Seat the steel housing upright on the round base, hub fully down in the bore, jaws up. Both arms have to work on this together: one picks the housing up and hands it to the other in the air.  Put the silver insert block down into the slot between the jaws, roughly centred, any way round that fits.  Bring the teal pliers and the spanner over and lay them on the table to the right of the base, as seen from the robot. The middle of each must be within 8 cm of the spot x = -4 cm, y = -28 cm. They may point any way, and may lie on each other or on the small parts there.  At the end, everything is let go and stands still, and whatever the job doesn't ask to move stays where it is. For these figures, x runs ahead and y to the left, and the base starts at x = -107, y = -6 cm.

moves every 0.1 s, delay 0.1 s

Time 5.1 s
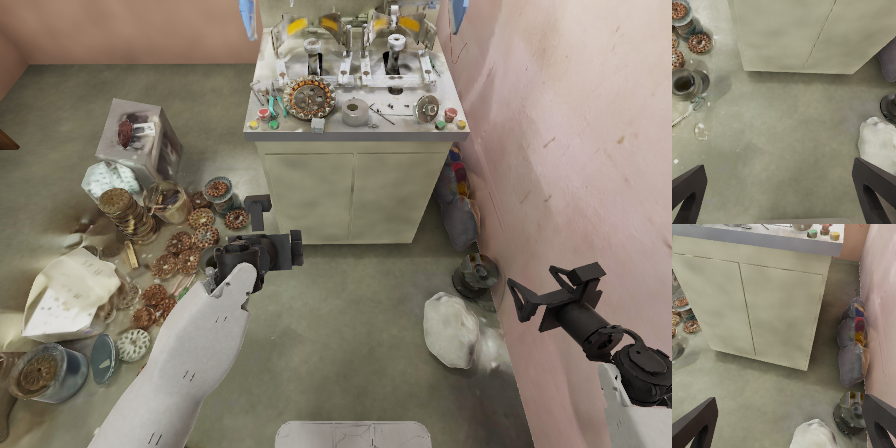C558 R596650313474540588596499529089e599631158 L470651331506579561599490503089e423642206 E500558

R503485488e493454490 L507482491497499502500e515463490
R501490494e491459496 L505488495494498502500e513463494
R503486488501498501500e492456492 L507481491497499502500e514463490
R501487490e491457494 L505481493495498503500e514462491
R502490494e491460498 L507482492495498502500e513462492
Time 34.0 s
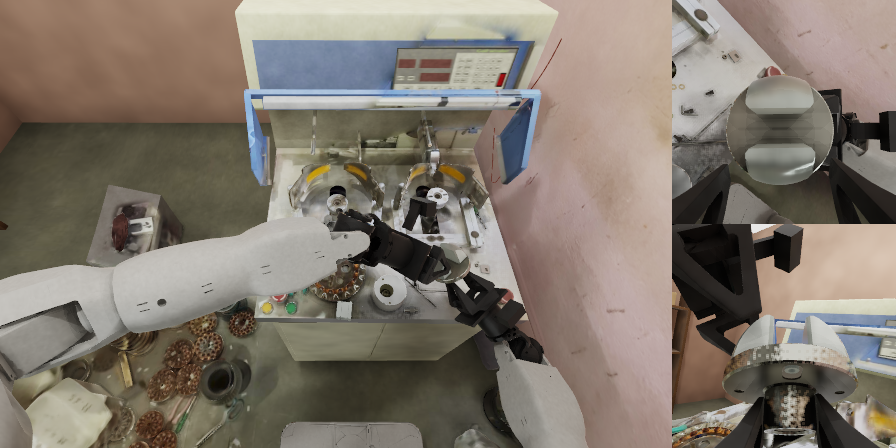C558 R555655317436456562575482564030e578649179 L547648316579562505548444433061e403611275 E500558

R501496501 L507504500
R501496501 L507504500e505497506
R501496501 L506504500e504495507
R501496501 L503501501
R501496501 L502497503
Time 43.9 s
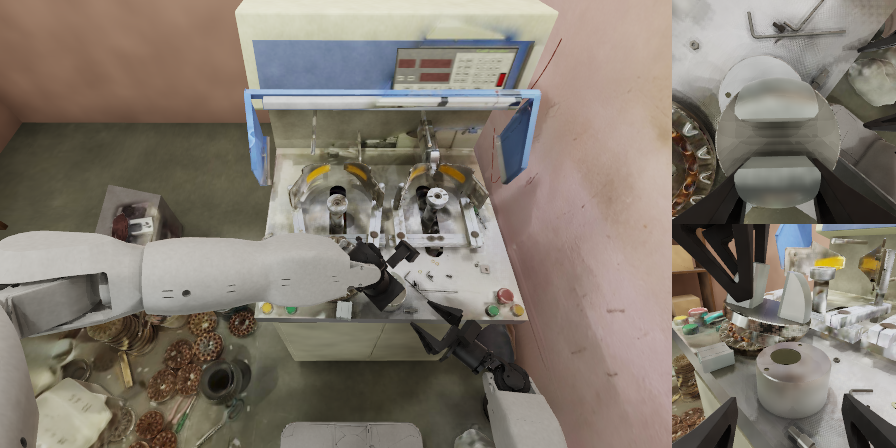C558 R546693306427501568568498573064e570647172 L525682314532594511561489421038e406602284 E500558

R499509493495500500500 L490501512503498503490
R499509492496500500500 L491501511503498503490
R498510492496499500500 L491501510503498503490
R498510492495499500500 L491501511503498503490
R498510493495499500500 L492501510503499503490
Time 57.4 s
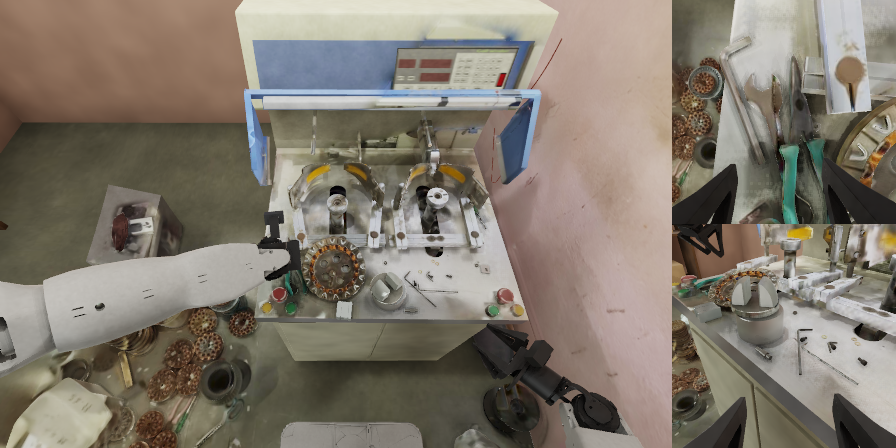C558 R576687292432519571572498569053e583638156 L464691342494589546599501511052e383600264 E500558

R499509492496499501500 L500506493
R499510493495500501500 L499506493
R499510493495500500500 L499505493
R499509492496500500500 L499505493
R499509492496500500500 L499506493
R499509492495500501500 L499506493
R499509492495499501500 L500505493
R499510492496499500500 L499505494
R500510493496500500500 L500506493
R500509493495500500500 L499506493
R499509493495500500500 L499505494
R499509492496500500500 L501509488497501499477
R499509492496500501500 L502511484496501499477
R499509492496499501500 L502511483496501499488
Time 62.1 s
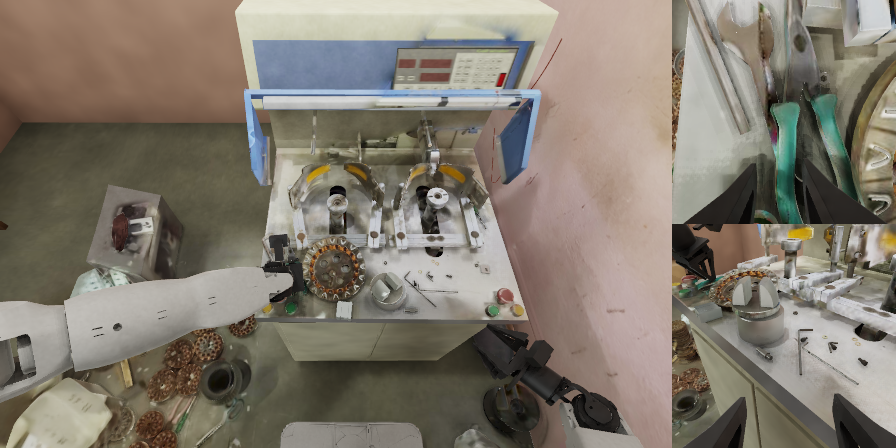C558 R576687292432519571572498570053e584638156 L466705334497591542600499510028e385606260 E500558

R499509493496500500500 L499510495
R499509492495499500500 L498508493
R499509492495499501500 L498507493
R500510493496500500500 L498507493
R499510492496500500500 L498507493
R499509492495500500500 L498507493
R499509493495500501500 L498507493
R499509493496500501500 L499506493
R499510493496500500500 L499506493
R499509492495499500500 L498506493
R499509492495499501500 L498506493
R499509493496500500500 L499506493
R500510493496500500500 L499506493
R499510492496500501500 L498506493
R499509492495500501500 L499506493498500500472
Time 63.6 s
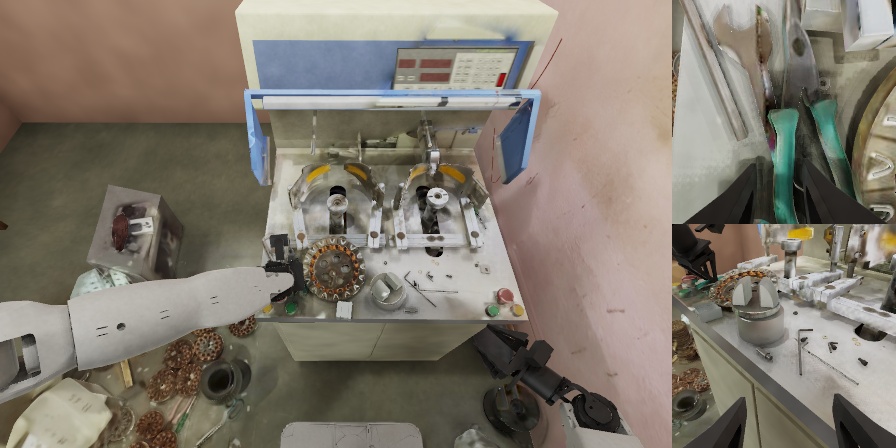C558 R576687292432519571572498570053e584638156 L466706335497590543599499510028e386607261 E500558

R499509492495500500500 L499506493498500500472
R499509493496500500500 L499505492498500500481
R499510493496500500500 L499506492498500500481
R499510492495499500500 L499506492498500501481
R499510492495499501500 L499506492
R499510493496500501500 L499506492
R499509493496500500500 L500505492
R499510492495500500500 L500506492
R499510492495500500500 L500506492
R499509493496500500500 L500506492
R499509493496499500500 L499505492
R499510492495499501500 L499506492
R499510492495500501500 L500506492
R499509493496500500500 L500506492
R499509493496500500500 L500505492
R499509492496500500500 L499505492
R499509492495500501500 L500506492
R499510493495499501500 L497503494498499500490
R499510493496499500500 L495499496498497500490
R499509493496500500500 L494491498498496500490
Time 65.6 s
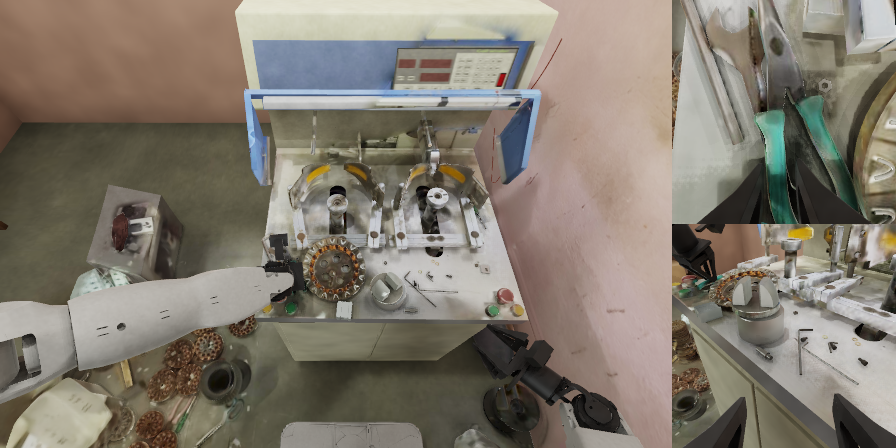C558 R576687292432519571572498570053e584638156 L465706335497590543599498511019e385606261 E500558

R499510492495500500500 L495483500498497500490
R499509492495500501500 L496464501499501501490
R499509492496500501500 L496446502500504501490
R499510493496500500500 L501447503501510502490
R499509493496500500500 L508454509503515501490
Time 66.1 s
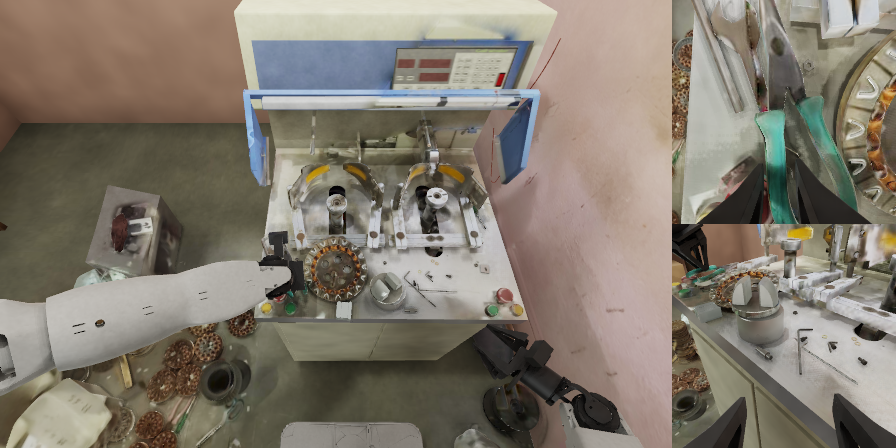C558 R576687292432519571572498570053e584638156 L466693331499592538600499506019e382602260 E500558

R499509493495500500500 L517465507503518500490
R499509492495499501500 L526471504502519499490
R499510492496499501500 L528476502502519499490
R500510493496500500500 L526477505502519500490
R499509493495500500500 L531478506502520499490
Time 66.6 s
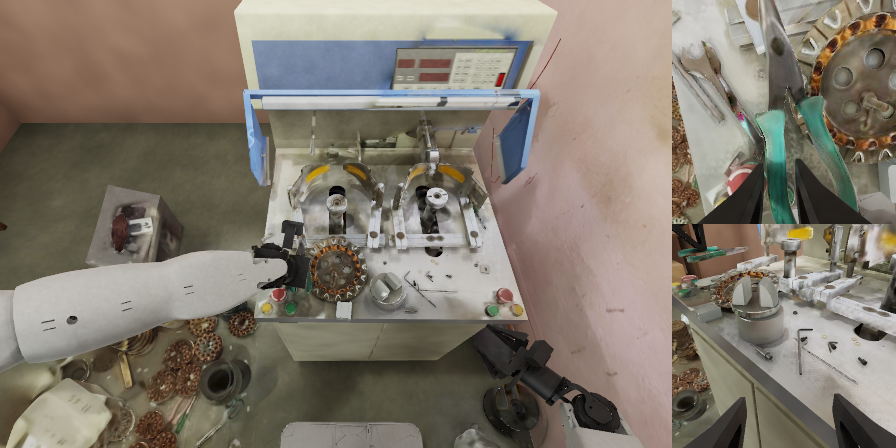C558 R576687292432519571572498570053e584638156 L475684329511593536596499473019e380597263 E500558

R499509492495500500500 L536477509503519499490
R499509492496500500500 L540480510503518499490e515505514
R499510492496500501500 L542483509503517499490e518508515
R499510493496499501500 L532488507502512499490
R500509493495500500500 L530493505501511500490
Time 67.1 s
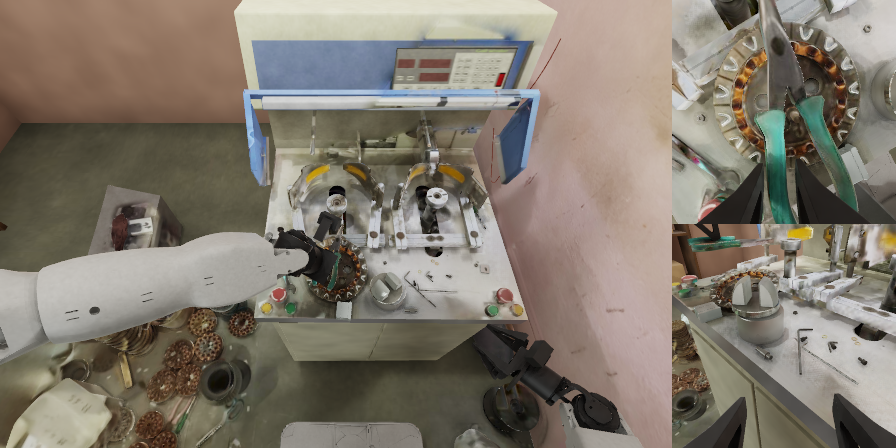C558 R576687292432519571572498570053e584638156 L493678330523592531584497446019e386597270 E500558

R500509493495500500500 L534491510502512500490
R499509492496500500500 L536488514503512499490
R499509493496500500500 L541487515504512499490
R499510492495500501500 L542489512503512499490
R499509493495499501500 L543490512502512499490
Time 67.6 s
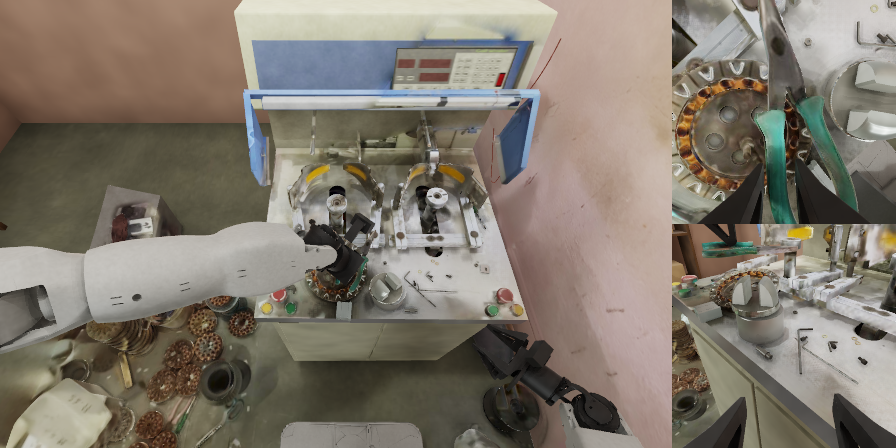C558 R576687292432519571572498570053e584638156 L509678331530592526571497430019e395599278 E500558

R499509493496499500500 L526491510502507499490
R500509493496500500500 L525490511503507499490
R499509492496500500500 L531490511503510499490
R499510492495500500500 L537490515503511500490
R499510493495500501500 L530488512503507499490
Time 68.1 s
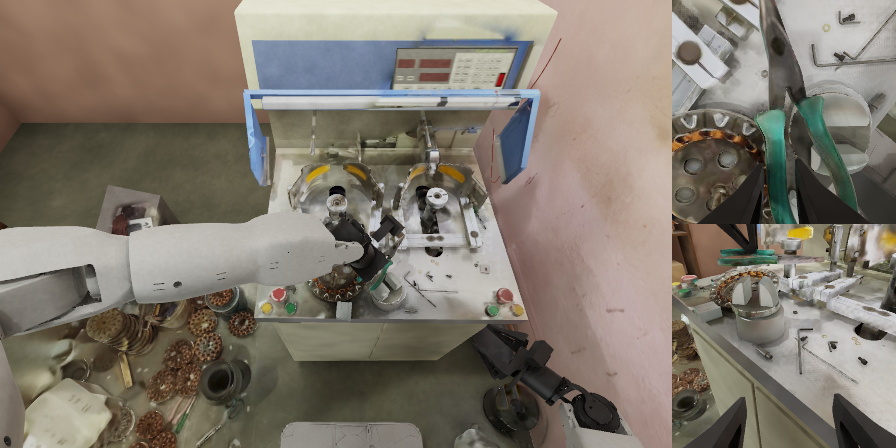C558 R576687292432519571572498570053e584638156 L522680332533592520559497419019e406599286 E500558

R499509493496500501500 L532487510503508499490
R499509493496500500500 L535491509502510499490
R499509492495500500500 L537492514503511500490
R499509492495499501500 L528489512503507499490
R499509493496499500500 L531486510503508499490
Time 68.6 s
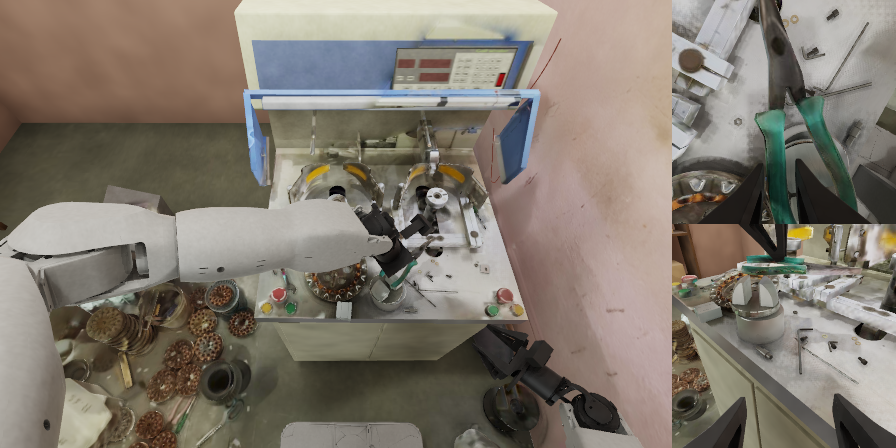C558 R576687292432519571572498570053e584638156 L538679333537592515545496411019e418598294 E500558

R500510493496500500500 L536489510502511499490
R499509492496500500500 L537491516503511500490e534494516
R499509492495500501500 L529488513503507499490e523499508
R500510493495500501500 L532488508502507498490
R500510493496500500500 L535492505501510499490
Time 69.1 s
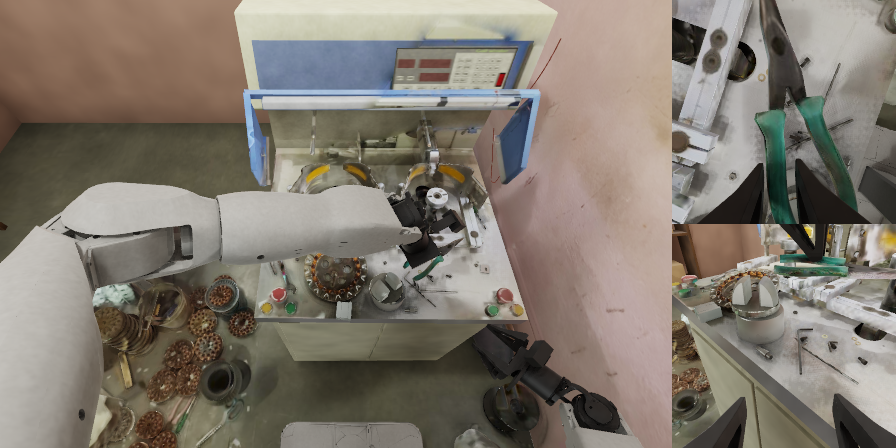C558 R576687292432519571572498570053e584638156 L552677334540591508530495405019e432596300 E500558

R499509493496500500500 L537494512503511500490
R499509492495500500500 L530487512504507498490e524498506
R499509492495500500500 L532489512503508497490e525502503
R499509493496499501500 L534502507501510498490
R499510492496499501500 L531514508502510501490
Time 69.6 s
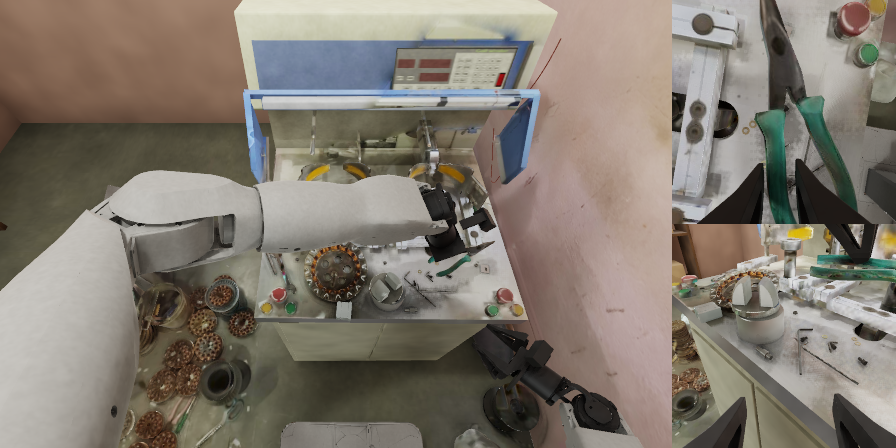C558 R576687292432519571572498570053e584638156 L565680337541591502515495401019e445596302 E500558

R500510493496500500500 L528516506502508499490
R500510492495500500500 L525516505502506497490e525521489
R499509492495500500500 L515523508503504498490e519530483
R499509493496500500500 L505534503e515532480
R499509493496500501500 L498538497
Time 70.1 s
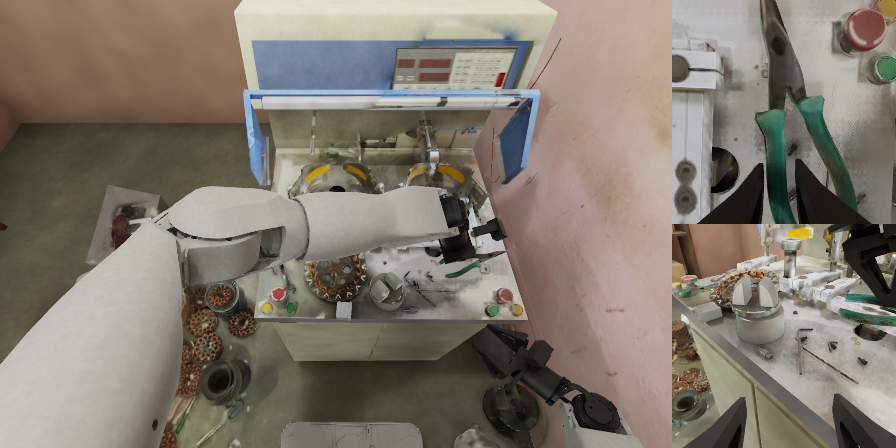C558 R576687292432519571572498570053e584638156 L574692338542591501505499400019e457603299 E500558

R499510492495500501500 L502525498499501500490
R500510492495500500500 L504512504
R499509493496500500500 L510500507502501498490e508515488
R499509493496499500500 L508500505e505519485
R499509493496499500500 L503508499
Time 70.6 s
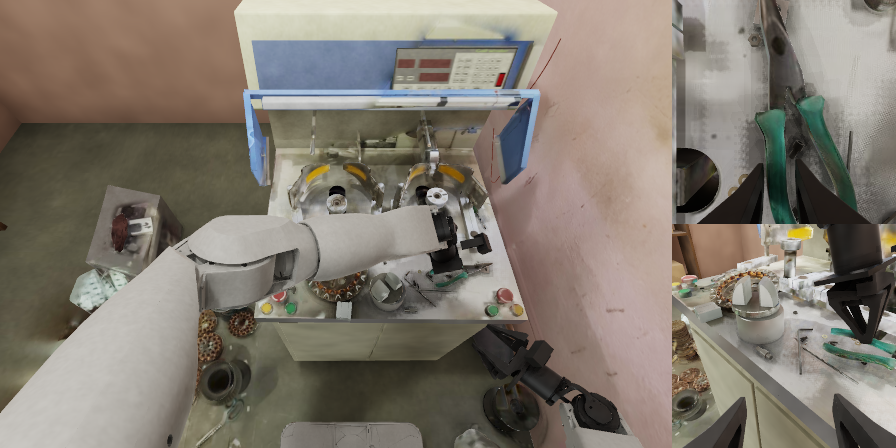C558 R576687292432519571572498570053e584638156 L574700339542591500504498400019e461611294 E500558

R500509493495500501500 L498513496
R499510492495500501500 L501505502
R499510492496500500500 L503501506e505507493
R499509493496500500500 L501502507e504509491
R499509493495500500500 L500506502
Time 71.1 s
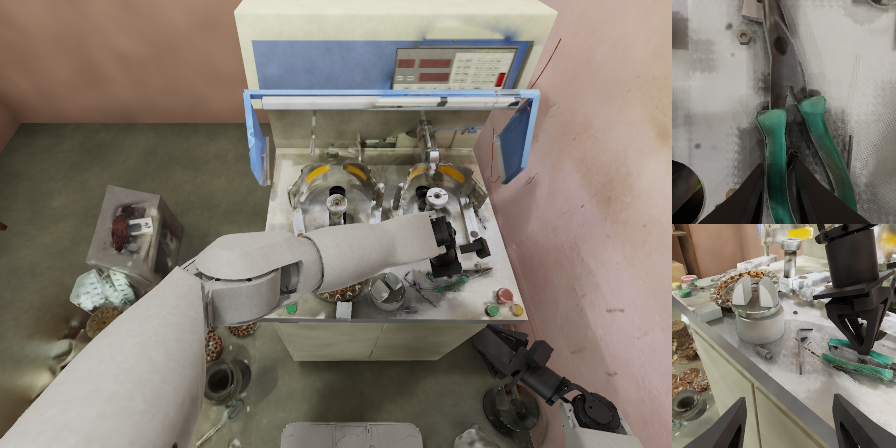C558 R576687292432519571572498570053e584638156 L574706338542591499504497400019e462615290 E500558

R499509492495500501500 L499504501
R499510492496499501500 L499502501
R499510493496499500500 L498502501
R500509493496500500500 L498502501
R499509492495500500500 L498502501
R499509492495500500500 L498502501
R500509493496500501500 L498501501
R499509493496500501500 L498501501
R499510493496500500500 L498501501
R499510492495500500500 L498501501
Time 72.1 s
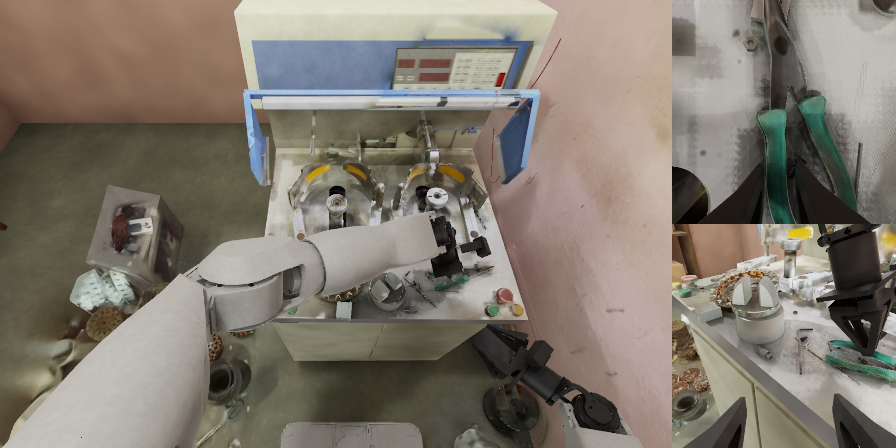C558 R576687292432519571572498570053e584638156 L575706338543590499504497400019e463617289 E500558

R499509492495499500500 L498501501
R499509493496499500500 L498501500
R500509493496500501500 L498500500
R499509493495500501500
R499510492495500500500 L499500500501500501514
R499510492496500500500 L499500500501500500512
R499510492496500500500 L499500500500500500510
R499509493496500500500 L501497500
R499509493495499501500 L503493504
R499510493495500501500 L503492505
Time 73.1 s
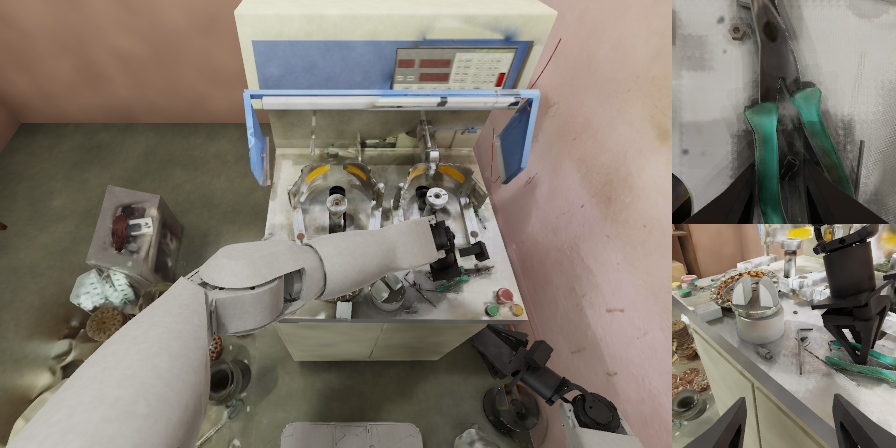C558 R576687292432519571572498570053e584638156 L574708336542591499503497400029e463617288 E500558

R500509493496500500500 L503478505
R499509492496500500500 L502465506
R499509492495500500500 L502447506
R500509493495500501500 L502434511
R499509493496499501500 L495431511502497498500
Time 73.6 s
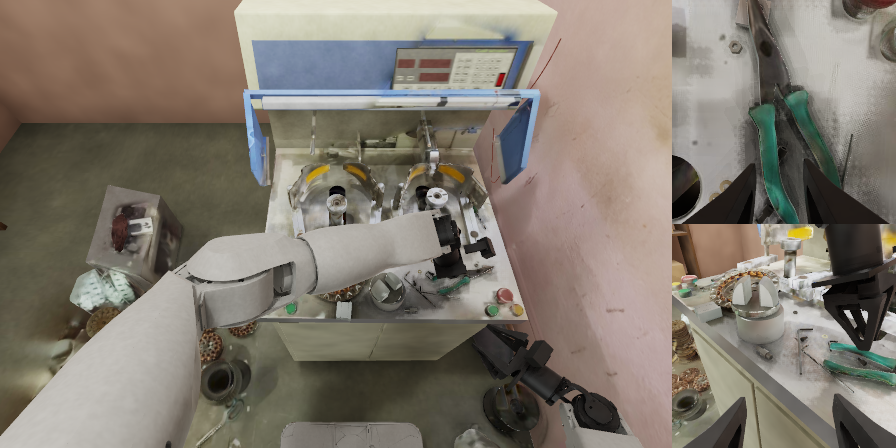C558 R576687292432519571572498570053e584638156 L574695335541591498503496400029e457615290 E500558

R499510493496499500500 L488435509502495499500
R500509493496500500500 L474457504502491499500
R499510492495500500500 L465477502502487498500
R499509492495500500500 L463491498500487498500
R499509493496500501500 L461500492499487499500
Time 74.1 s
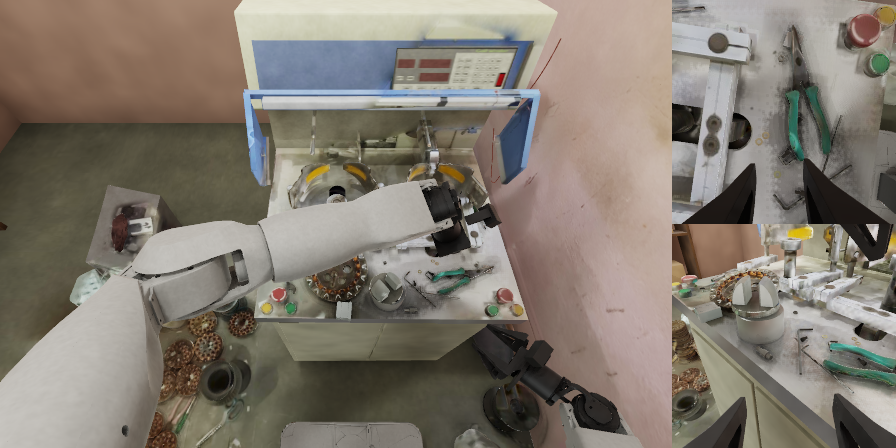C558 R576687292432519571572498570053e584638156 L563676338543590508521499402029e442613291 E500558

R499510492496500501500 L462496497500487499500e460487498
R500510493495500500500 L467488502501489498500e465489497
R499509492495500500500 L467486507503488498500
R499509492496499500500 L465488506503486498500
R499510492496499501500 L467496496500487498500e469501484
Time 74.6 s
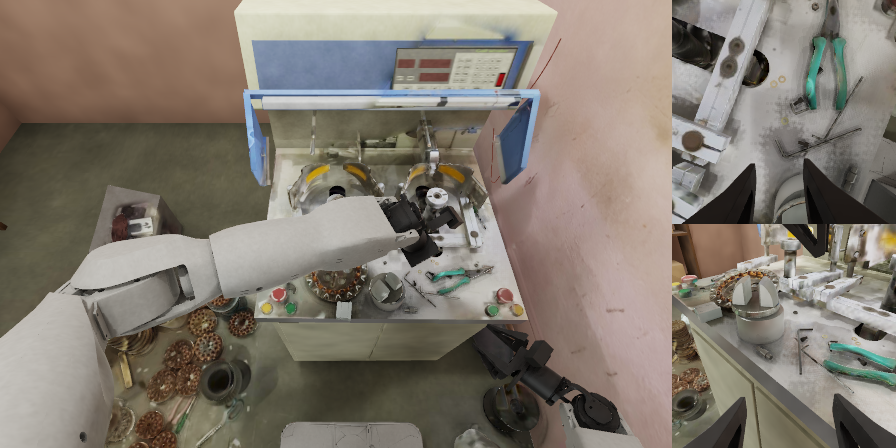C558 R576687292432519571572498570053e584638156 L546674339541589521543501410029e424613285 E500558

R500509493496500501500 L465501491499488499500e469499484
R499509493495500500500 L464494499501487498500
R499509493495500500500 L468490502502488498500
R500509493496500500500 L466494500501487498500
R499510492496500501500 L465496496501486498500e470492486
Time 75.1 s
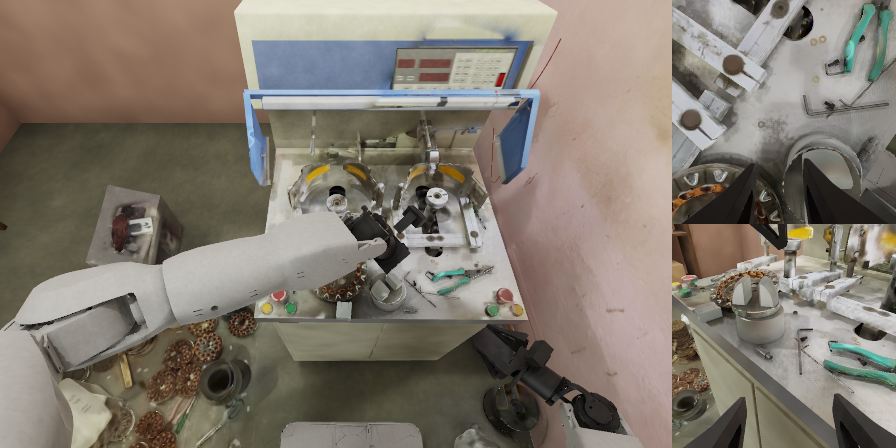C558 R576687292432519571572498570053e584638156 L528676337536589529562501421029e411616276 E500558

R499510492496500501500 L468497494500488498500e471486491
R499509493495500500500 L464492501501488499500
R499509493495500500500 L463484511504485498500
R499509492496499500500 L467489503502487498500e475487488
R499509492496499500500 L467499493500488498500e475487488
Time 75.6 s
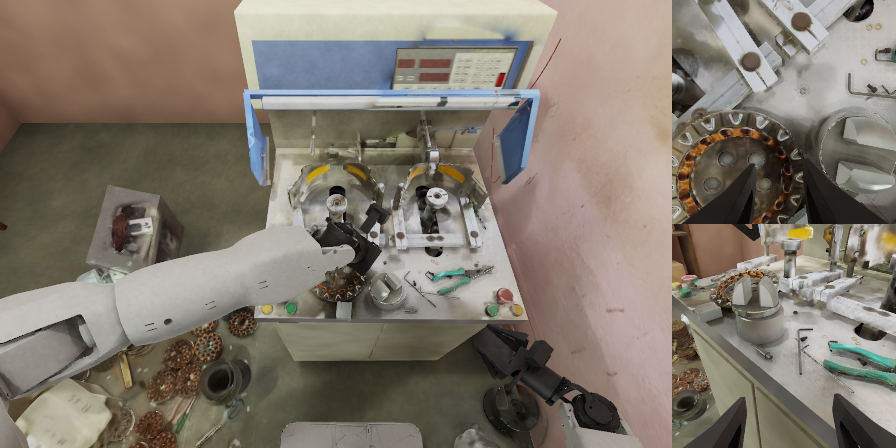C558 R576687292432519571572498570053e584638156 L511676335530587538578500438029e399614268 E500558

R500510493496500501500 L464496498501486499500
R499510493495500501500 L468489506502487499500
R499509493495500500500 L469493503500486499500
R500509492496500500500 L467497499499484499500
R499509492496500500500 L476498498499488499500
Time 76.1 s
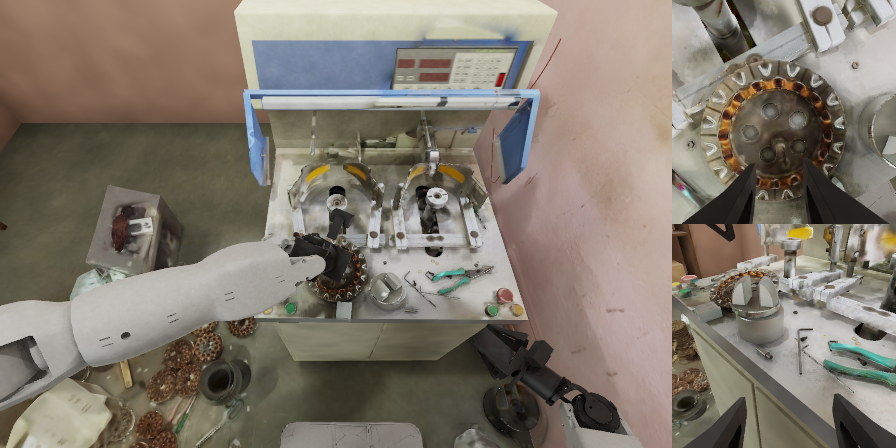C558 R576687292432519571572498570053e584638156 L494677334520588544591500459029e389611260 E500558

R499509493495500500500 L476499498499488499500
R499510493495499501500 L470498502498483499500
R499509492496499501500 L470500502496481499500
R500509493496500500500 L470504501495481500500
R499509492495500500500 L476505501495482500500
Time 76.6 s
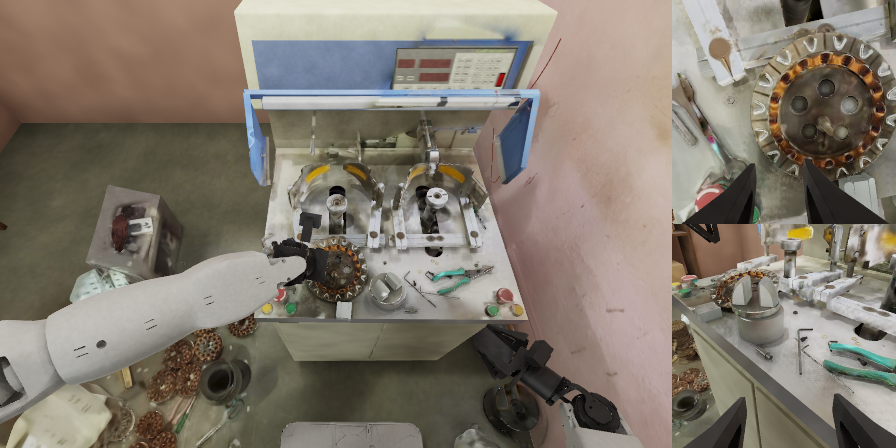C558 R576687292432519571572498570053e584638156 L481681331509591541599498484029e385610257 E500558

R499510492495500500500 L473502507495480500500e489432554
R499510492496500501500 L466497516495475501500e492426560
R499509493496500501500 L459499518493470502500e495424560
R500509493495500500500 L453509515492468503500e498436551
R500509493495500500500 L451517513492468503500e500448541
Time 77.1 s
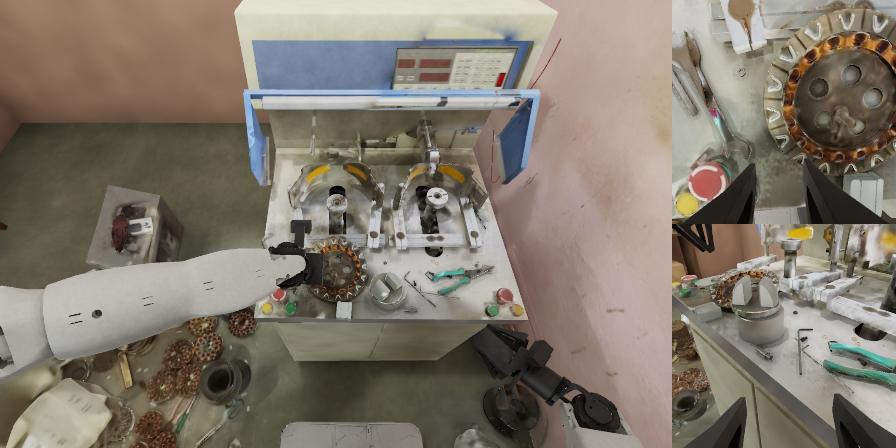C558 R576687292432519571572498570053e584638156 L478686329505594535600495498029e384599266 E500558

R499510492496499500500 L453518514493469504500e502460533
R499510493496499500500 L461511517496475503500e503470525
R500509493496500501500 L476506518499484502500e504486514
R499509493495500501500 L494499517502495501500
R499510492495500500500 L505500509
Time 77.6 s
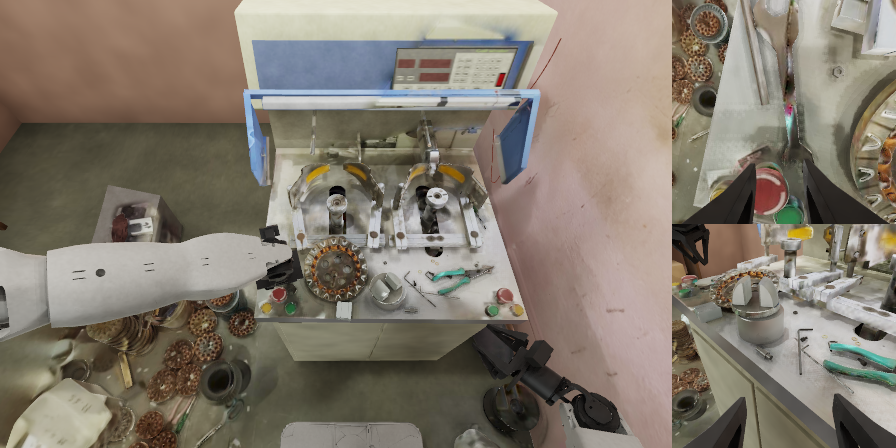C558 R576687292432519571572498570053e584638156 L464693334491595529596501527029e384591273 E500558

R500509492496500500500 L506505500
R499509492496500500500 L503505500e502512492
R499510493495500500500 L502502504e501513491
R499510493495500501500 L502504501
R499509493496499500500 L500505499
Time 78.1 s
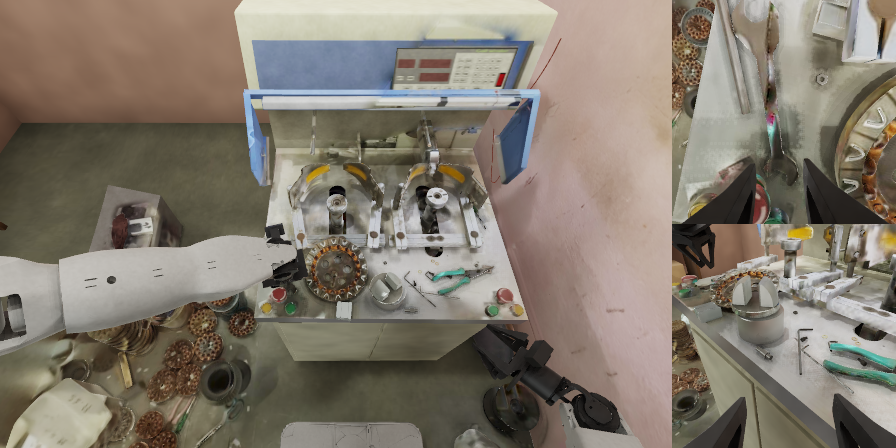C558 R576687292432519571572498570053e584638156 L466698332492596528596500526029e386596271 E500558

R499509492496499500500 L501499504
R499509492496500501500 L502495505e500502498
R500510493495500501500 L503493505e500502498
R499510493495500500500 L503495503
R499509493496500500500 L502494504
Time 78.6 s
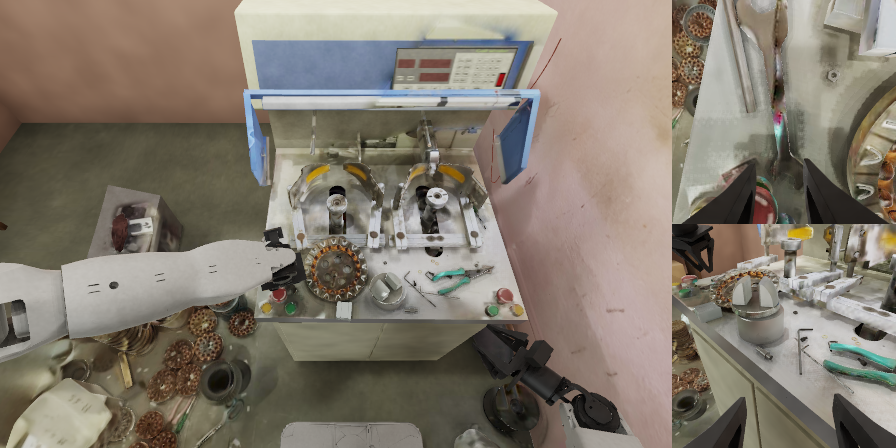C558 R576687292432519571572498570053e584638156 L465699332492596528596500527029e386597270 E500558

R499509492496500500500 L502493504
R499509492496500501500 L502493504
R499509492495500501500 L502493505
R499509493495500500500 L502493506
R499510493496499500500 L502492506
R499510492496499500500 L502492505
R500509493496500500500 L502493505
R499509493495500501500 L502493505
R499509493495500501500 L502499511502498499511
R499509492496500500500 L502505515503497499511
R499510492496500500500 L502507515503497499506e508517493
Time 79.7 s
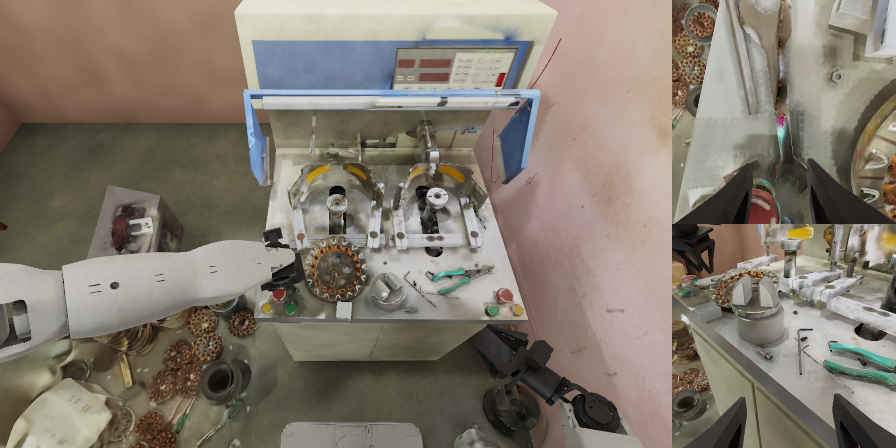C558 R576687292432519571572498570053e584638156 L464701334491595528596500528038e386599269 E500558

R500510492495500500500 L505506510e507519490
R500509493495500501500 L503508503
R499509493496499501500 L501509498
R499510493496499500500 L502503501
R499509493496500500500 L503499506e503506497
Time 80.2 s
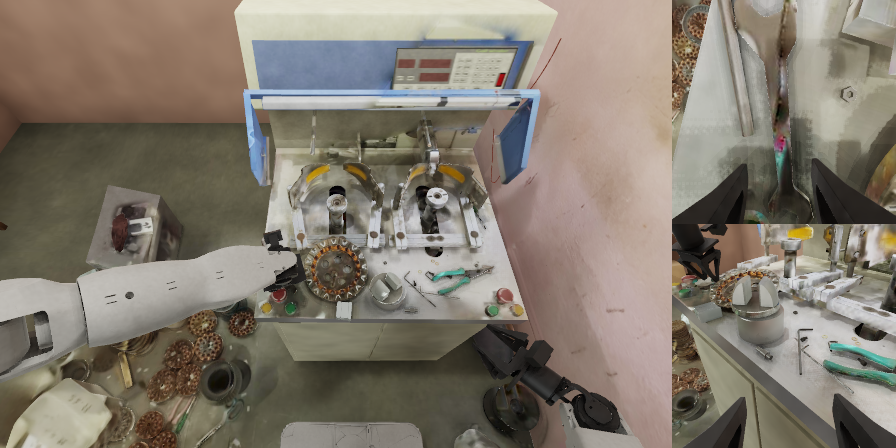C558 R576687292432519571572498570053e584638156 L464707335491595529595500530039e389605267 E500558

R500510492495500500500 L504500506e503507496
R499509492495500501500 L503503502
R499509492496500501500 L503503501
R499510493496500500500 L503498503
R499510493495500500500 L503496503
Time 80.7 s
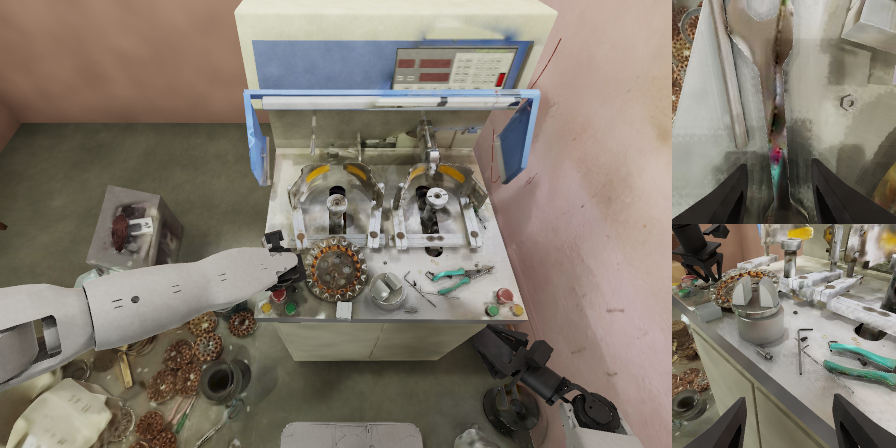C558 R576687292432519571572498570053e584638156 L464708336491595530595499530039e390607266 E500558

R499509493495500500500 L503496502
R499509492496499500500 L503496502
R499510492496499501500 L503496502
R500510493496500501500 L502496502
R499509493495500500500 L502496502
R499509492495500500500 L502496502
R499509492496500500500 L501497502
R499509493496500500500 L501498501
R499509493496500501500 L501498501
R499509493495499501500 L501497501
R499510492495499500500 L501497502
R500509493496500500500 L501498501
R500509492496500500500 L501498500
R499509492496500500500
R499510493495500501500 L501498501
R499510493495500501500 L501498501
R499509493496500500500 L501498500
R499509492496500500500 L501498500500499500461
R499509492495499500500 L501498500500499500461
R499509493495499501500 L501498500500500500470
R500509493496500501500 L500498501500500500470
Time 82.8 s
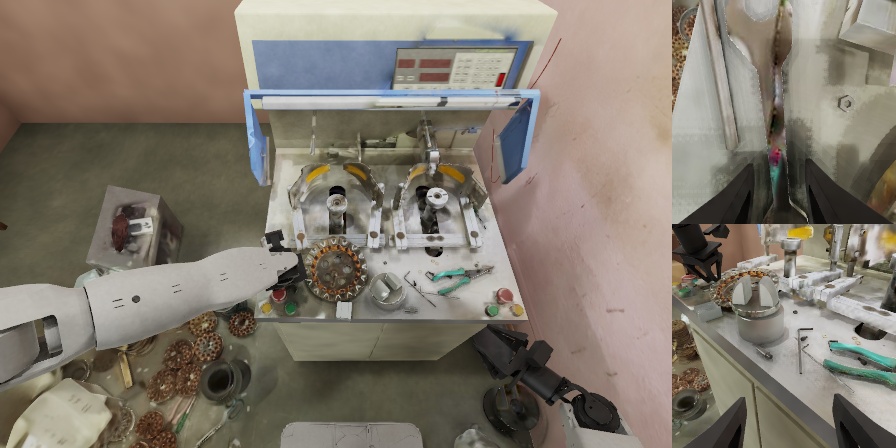C558 R576687292432519571572498570053e584638156 L465708336491595530595499530031e390606266 E500558

R500510493496500500500 L500498501500500500470
R499509492496500500500 L500498501
R499509492495500500500
R499509493495500500500 L500498501
R499509493496500501500
R499509493496499501500
R499509493496500500500
R500509493496500500500
R499510492495500501500
R499510492495500501500
R499509492496500500500
R499509493496500500500
R499509493495499500500
R499509493495499501500
R500509493496500501500 L501487501
R500510492496500500500 L503476502
R499509492496500500500 L503458502500503500490
R499509493495500500500 L500444508502506500490
R499509493495500500500 L502441509503511501490e482453517
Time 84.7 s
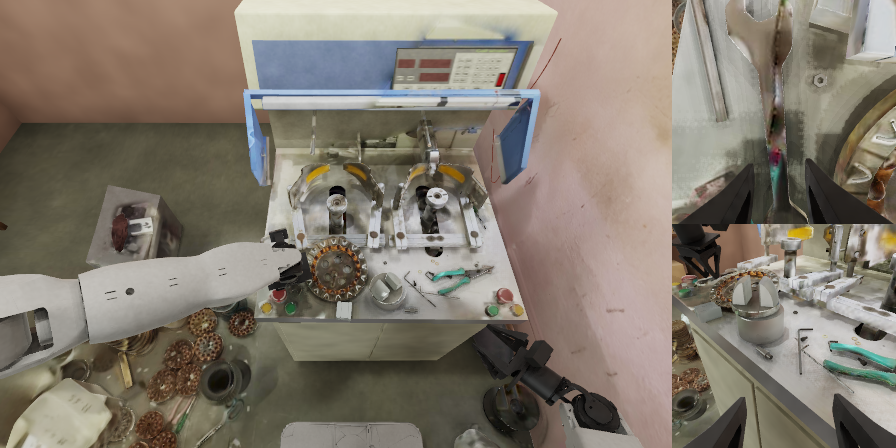C558 R576687292432519571572498570053e584638156 L468700334494596528596499526031e388601269 E500558

R499509493496500501500 L509443507503517501490e485464509
R499509492496499501500 L518454504502522500490e490481503
R499510493496499500500 L522470502502521500490
R500509493495500500500 L519486496501518500490
R499509492495500500500 L521490490500519501490e501505497
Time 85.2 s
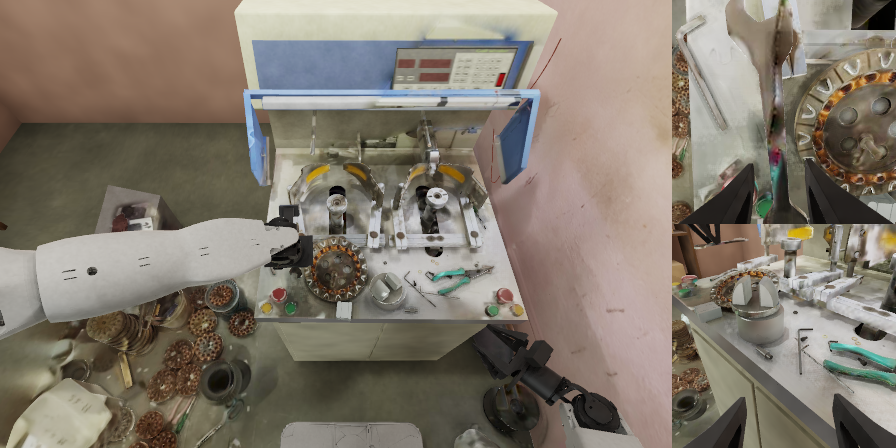C558 R576687292432519571572498570053e584638156 L475683335502595530600499496031e384591273 E500558

R499509492496500500500 L528486494501520500490e504508498
R499509493496500501500 L531485497501519499490
R499510493496500501500 L534491492500519500490
R500510493495500500500 L537489495501518500490
R499509492495500500500 L528490500502512500490e512509506
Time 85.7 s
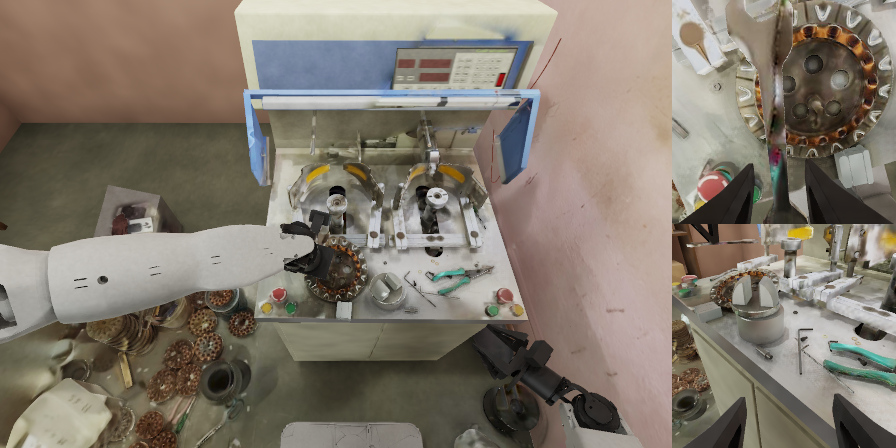C558 R576687292432519571572498570053e584638156 L489679330512596527593499463031e388593275 E500558

R499509492496499500500 L529490501502511500490e514511505
R499509493496499501500 L532496496501512500490
R500509493496500501500 L534501491499513500490
R499510493495500500500 L539498494500512500490
R499510492495500500500 L539495497502511500490
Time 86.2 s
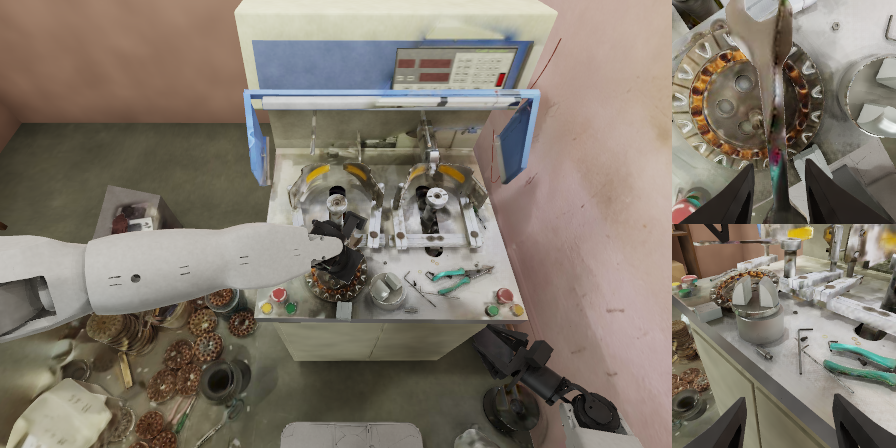C558 R576687292432519571572498570053e584638156 L505677327518596523584498445031e396597281 E500558

R499509492496500500500 L540493501502511500490
R499509492496500501500 L524495501501506500490
R500510492495500501500 L524496502502506500490
R500509493495500500500 L529498499501508500490
R499509493496500500500 L536498499501510500490
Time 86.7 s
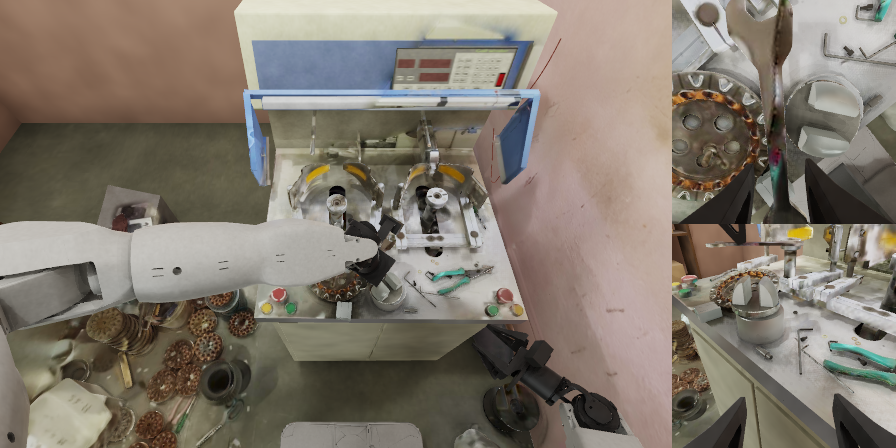C558 R576687292432519571572498570053e584638156 L519676326521595522575499434031e407599287 E500558

R499509493496499500500 L528496500501507499490
R499509493496499501500 L528495499502507499490
R499510493495500501500 L530496500502509500490
R499509492495500500500 L535497501502510501490
R499509492496500500500 L526496500501506500490
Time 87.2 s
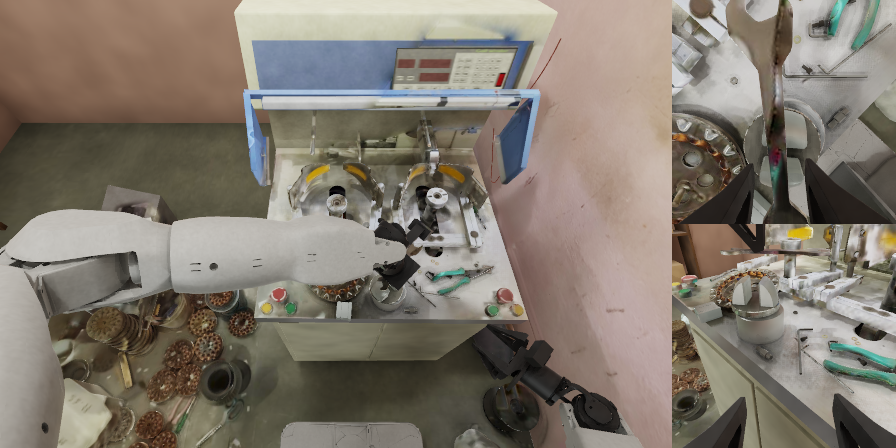C558 R576687292432519571572498570053e584638156 L534676325524595519565499424031e417600292 E500558

R499510492496500500500 L528495498501507499490
R500510493495500500500 L532497498501509500490
R499509493495500501500 L535497502502509501490
R499509493496499501500 L526496501502506500490
R500510492496499500500 L529495497501507499490
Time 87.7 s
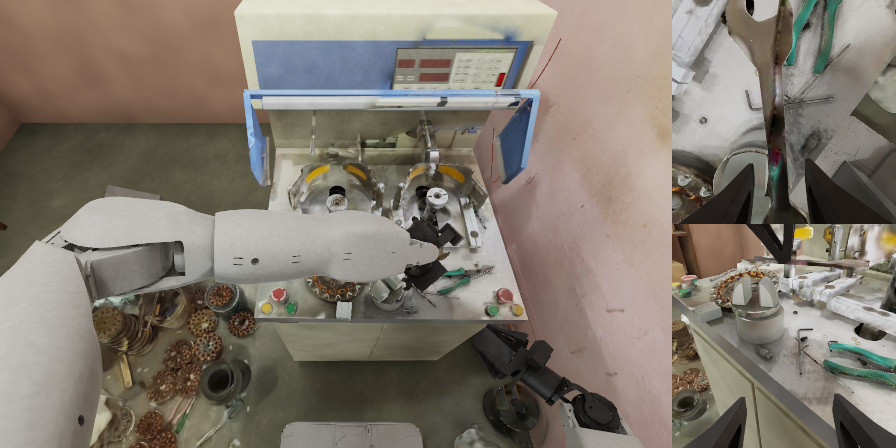C558 R576687292432519571572498570053e584638156 L549676322527595516555499416031e430600297 E500558

R500510493496500500500 L532497498501509500490e528491512
R499510492495500500500 L535497502502509501490e534489514
R499509492495500500500 L525494502502506500490
R499509492496500501500 L528498499501507499490
R499509493496500501500 L530508499501509500490
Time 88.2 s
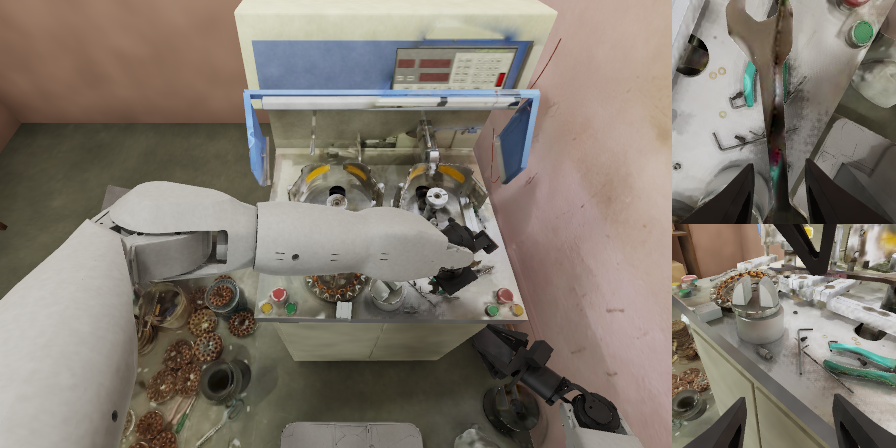C558 R576687292432519571572498570053e584638156 L563675319530595511543497410031e443598301 E500558

R499509493495500500500 L530513504503509501490
R499509493495500500500 L524520501502507500490
R499510492496499500500 L516526499501505499490
R499509493496499500500 L509532502501503500490e514520489
R500510493496500501500 L502535504e509525485
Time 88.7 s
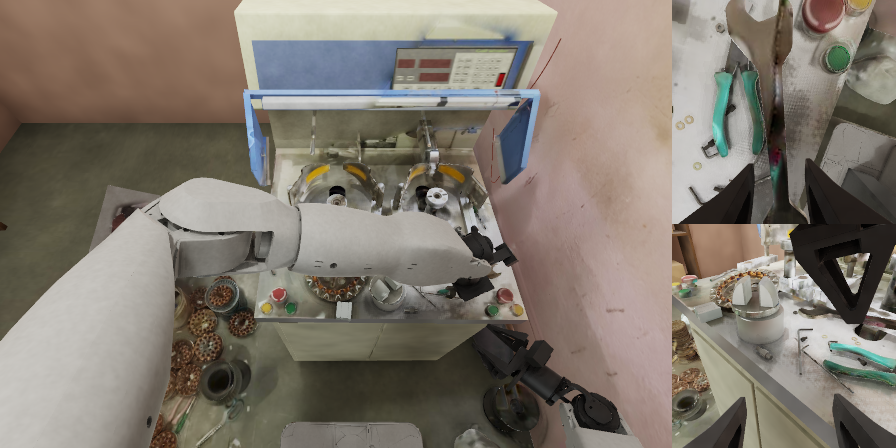C558 R576687292432519571572498570053e584638156 L573687320530595510532500405031e454600301 E500558

R499510492495500501500 L498535499
R499509492495500500500 L499527496
R500509493496500500500 L502518500501501499490
R500509493496500500500 L505509503e502515489
R499509493495500500500 L503508502e501517487
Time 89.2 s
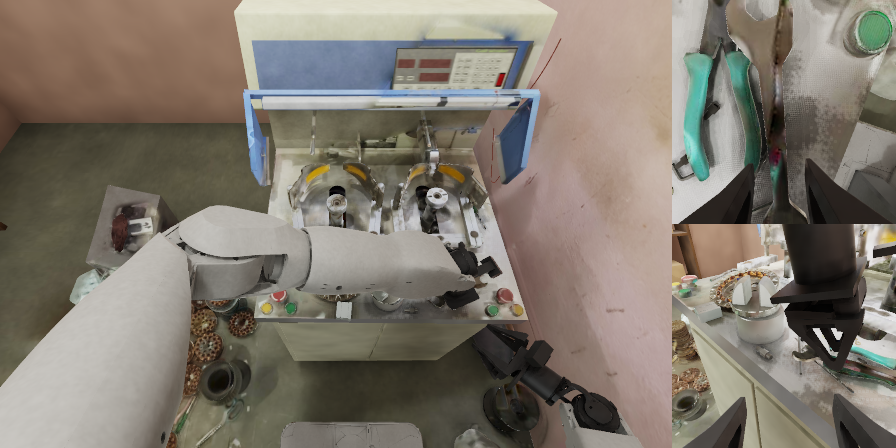C558 R576687292432519571572498570053e584638156 L572699321530595510531500405031e457608296 E500558

R499510492495500501500 L499512498
R499509492496499501500 L496514495
R499509493496499500500 L498509500
R500509493496500500500 L500506503e501510491
R500510492495500500500 L501505504e501512490
